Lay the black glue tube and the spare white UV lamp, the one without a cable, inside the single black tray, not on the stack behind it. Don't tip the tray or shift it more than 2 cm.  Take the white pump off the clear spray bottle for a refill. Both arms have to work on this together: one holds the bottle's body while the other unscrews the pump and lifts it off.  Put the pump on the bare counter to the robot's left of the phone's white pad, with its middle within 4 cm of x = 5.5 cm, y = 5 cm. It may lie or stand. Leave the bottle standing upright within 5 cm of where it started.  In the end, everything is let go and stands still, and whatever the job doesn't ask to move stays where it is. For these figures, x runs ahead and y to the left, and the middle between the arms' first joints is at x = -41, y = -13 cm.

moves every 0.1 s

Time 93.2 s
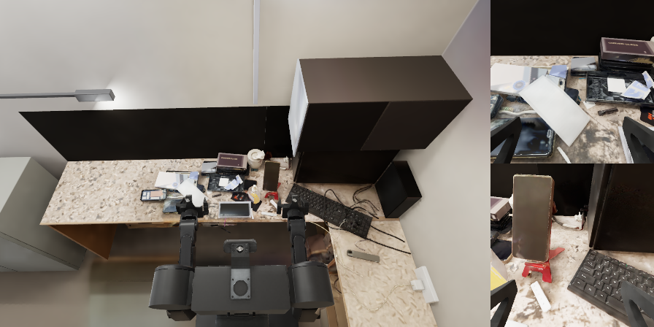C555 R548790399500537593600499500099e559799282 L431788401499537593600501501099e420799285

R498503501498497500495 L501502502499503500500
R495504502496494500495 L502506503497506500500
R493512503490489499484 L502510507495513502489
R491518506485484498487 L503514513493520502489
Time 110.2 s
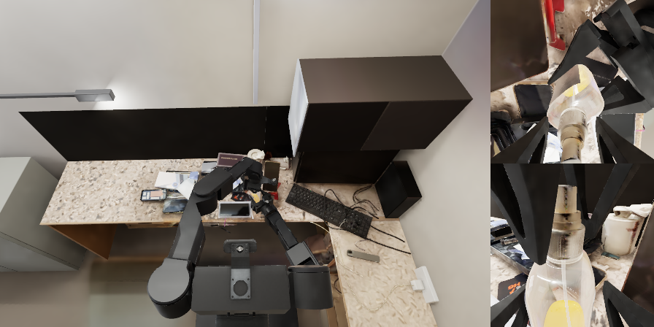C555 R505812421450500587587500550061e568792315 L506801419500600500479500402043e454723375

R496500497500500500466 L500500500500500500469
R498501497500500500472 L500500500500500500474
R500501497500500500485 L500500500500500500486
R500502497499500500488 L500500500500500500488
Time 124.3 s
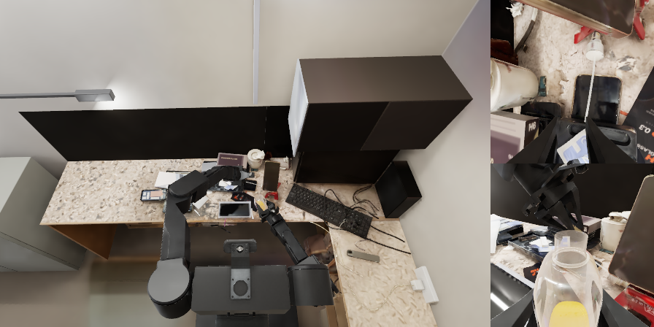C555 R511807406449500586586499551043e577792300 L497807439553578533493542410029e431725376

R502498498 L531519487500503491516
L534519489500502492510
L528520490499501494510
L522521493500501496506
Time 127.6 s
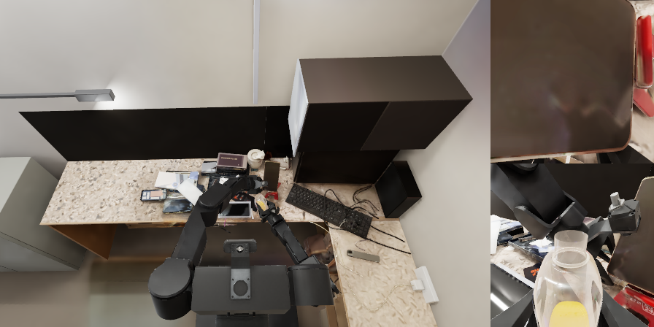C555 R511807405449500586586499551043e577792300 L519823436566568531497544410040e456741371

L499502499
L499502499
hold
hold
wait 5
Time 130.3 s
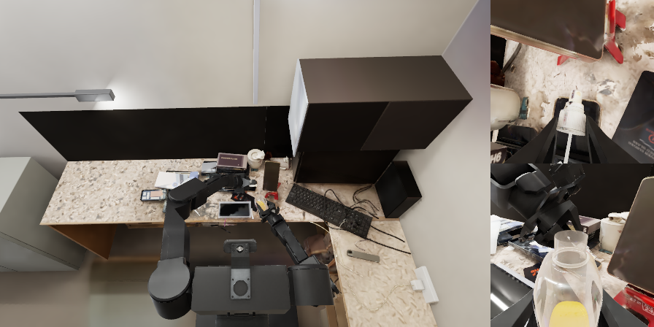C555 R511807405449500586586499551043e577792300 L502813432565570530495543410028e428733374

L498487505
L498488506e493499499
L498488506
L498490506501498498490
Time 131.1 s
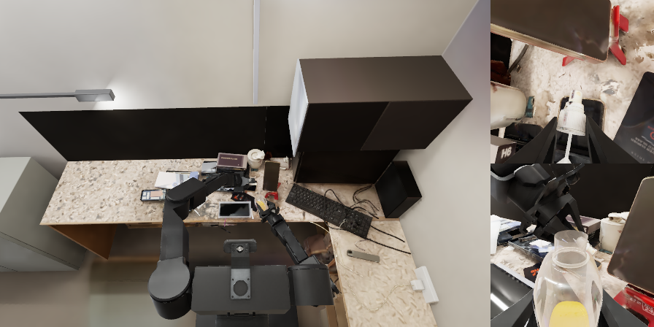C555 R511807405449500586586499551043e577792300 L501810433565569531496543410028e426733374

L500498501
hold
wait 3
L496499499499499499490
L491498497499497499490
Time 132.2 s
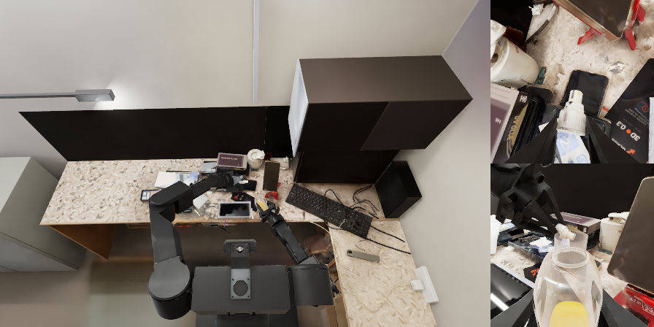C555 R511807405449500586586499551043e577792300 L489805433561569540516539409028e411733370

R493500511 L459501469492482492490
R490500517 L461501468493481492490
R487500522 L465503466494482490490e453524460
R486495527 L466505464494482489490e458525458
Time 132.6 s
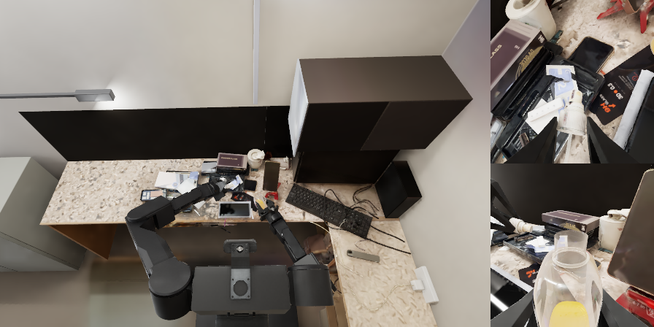C555 R511808408450501587587500550043e575793302 L470804425554566553546529416028e390738357

R485497526 L465510463494480489490
R484502524 L465510463495480490490
R485505521 L470514466496482490490
R487505520 L474520467497485491490
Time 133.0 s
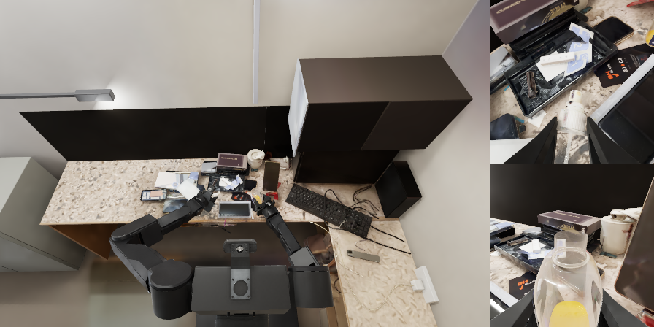C555 R507810416451501587587501549043e570793310 L452809413544561566575515436028e376746340

R490506515 L481526474497490494490
R492507511 L485528480498493496490
R493505507 L491525490498496498490e500516487
R494502507 L492526493498498500490
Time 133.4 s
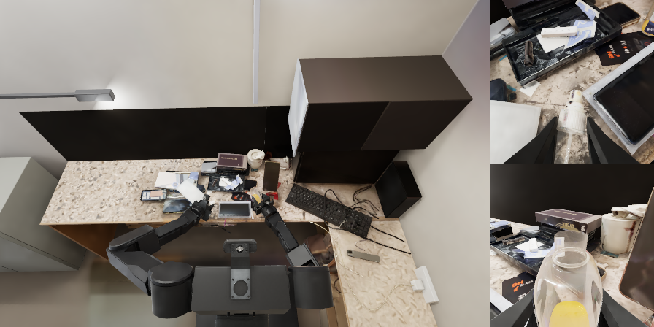C555 R506812419451500587587501549043e568793312 L448816406542559568581510442028e373751333

R494501506 L492521498
R494501505 L494518499
R494501504 L500511499
R494500504 L501510498
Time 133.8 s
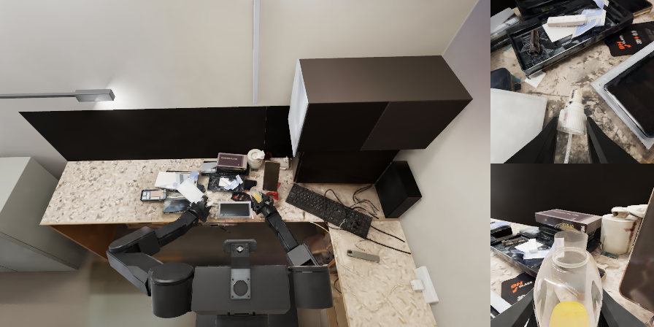C555 R505812419451499587587501549043e568793313 L445819407541560569582511443028e373752332

R494500504 L503509497
R496500503 L503509497
R498500502 L503509497
L503509497
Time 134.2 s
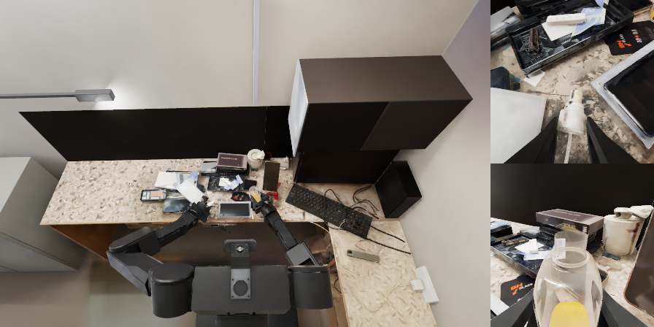C555 R504812420451500587587500549043e568792314 L445820406540560569582510443028e373752332

L503507497
L502504499
L501502500
L500502500
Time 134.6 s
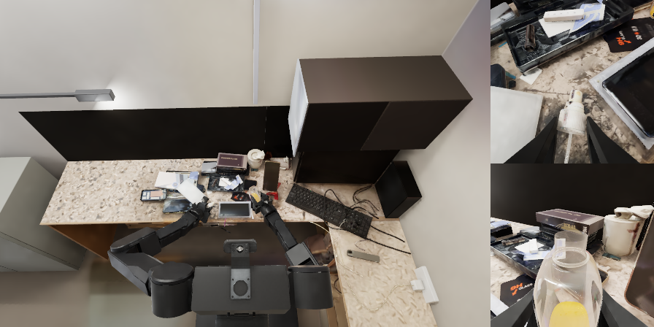C555 R504812420450500587587500550043e567792314 L445821406540560569582510443028e374753332

hold
hold
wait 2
R500500500500500500514 L501501499
R500500500500500500510 L501503498
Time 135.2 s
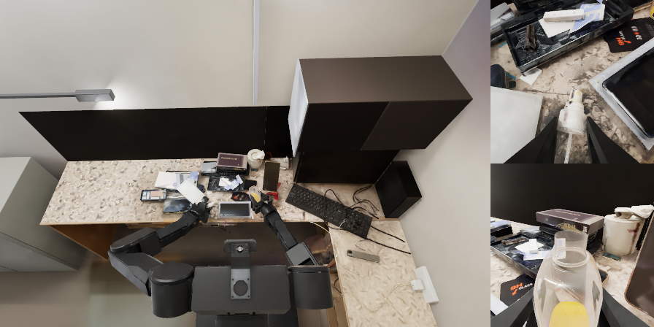C555 R504812420450500587587500550048e567792314 L446821406540560569582510443028e374753332

R500500500500500500521 L501505497
R500499500500500500514 L501505497
R500498500500500500508 L500504498
L500503498
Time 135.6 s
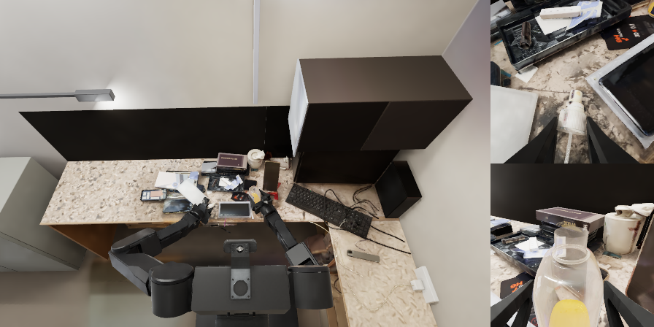C555 R504813420450501587587500550064e567792314 L446822405541560569582510443028e374754332

R502498496 L500503499
R505498492 L500502499
R512499481 L500502499500500500516
R517497473 L500501499500500500516
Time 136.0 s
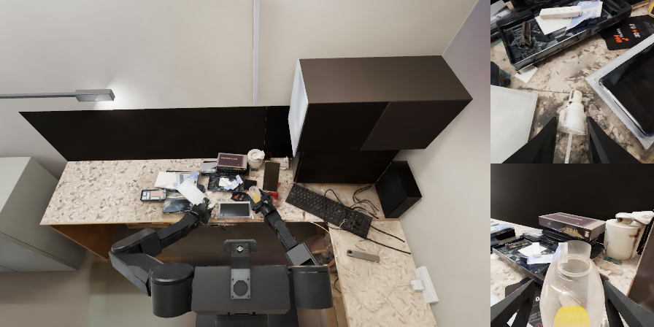C555 R504810419450499586586499550064e568792314 L446822405541560569582510443030e374754332

R524503462497500499500 L499498498499500500513
R525502459496500499500 L499494498
R526490463496501499500 L497483496
R525485467496501498500 L496473495
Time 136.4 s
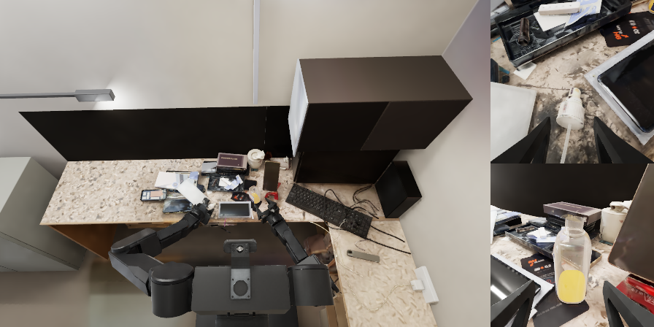C555 R513810405449506586586499551064e578792300 L446822404540562568582509443042e373753331

R521481472496500499500 L491462491502500499505
R519483476495500498500 L488457489502500499505
R513486483496500498500 L489456490
R509490486 L492459493503501499500
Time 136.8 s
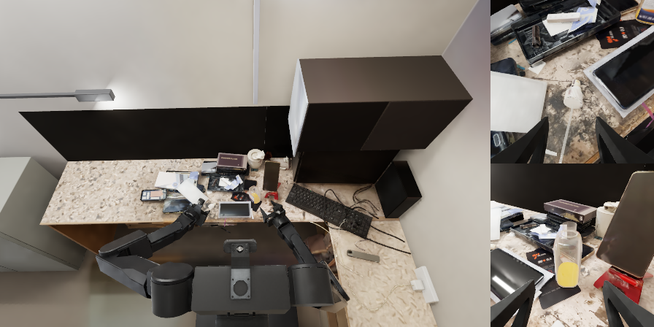C555 R518804398449513585586498551064e585789293 L442812398540563567582509443045e367747326

R505497490 L495468496503501499500
R505502492 L497474499503500498500e491491491
R504504494 L497482502e494495493
R504504494 L498487502
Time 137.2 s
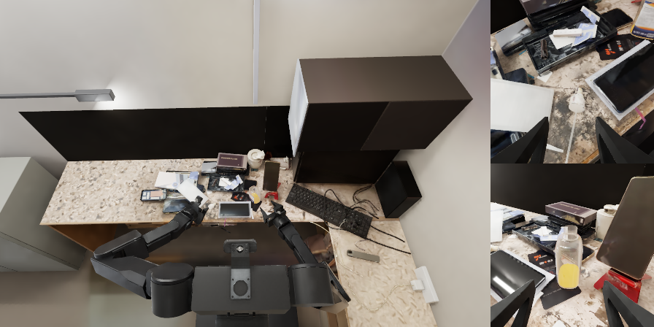C555 R518803398449512585586498551064e586789293 L441805398540561569582510443045e365744324

R504503494 L497495498
R504503494 L497494498
R504503495 L497493499
R502501498 L497493499
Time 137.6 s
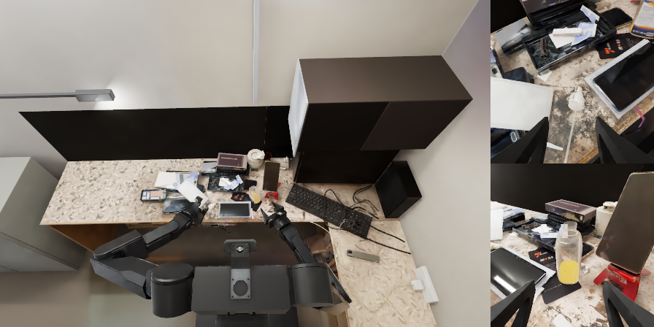C555 R519804396449513585586499551064e586789291 L441805398540561568582510443045e364744324

L498495500
L500497500
hold
hold
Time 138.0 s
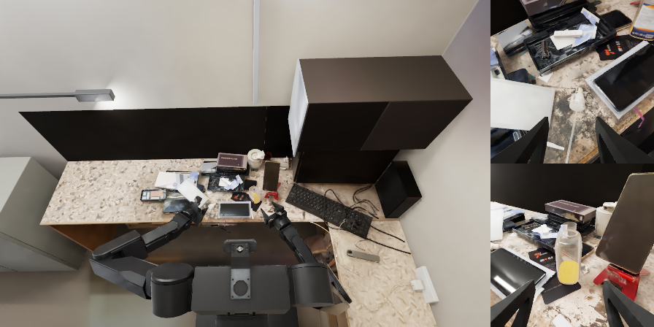C555 R519803396449513585586499551064e586789291 L440804398541560569582510443045e364744324

hold
hold
hold
hold
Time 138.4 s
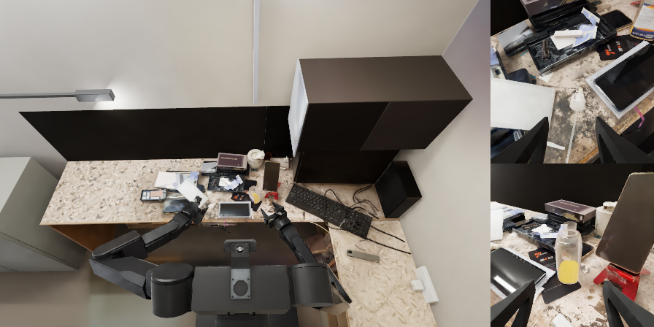C555 R519804396449513585586499551064e586789291 L440804398540560569582510443045e364744324

hold
hold
hold
hold
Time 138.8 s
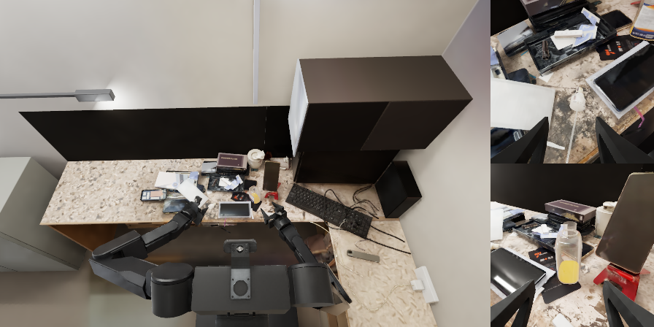C555 R519804396449513585586499551064e586789291 L440804398540560569582510443045e364744324

hold
hold
hold
hold
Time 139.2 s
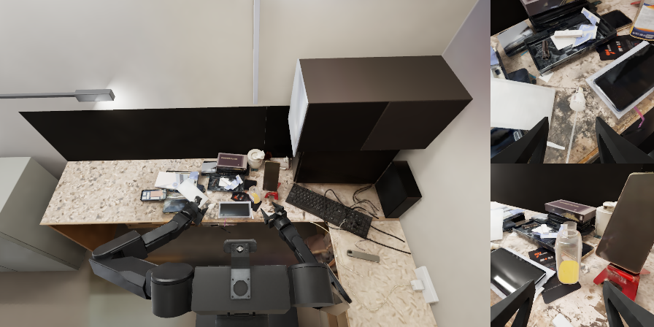C555 R519804396449513585586499551064e586789291 L440804398540560569582510443045e364744324

done
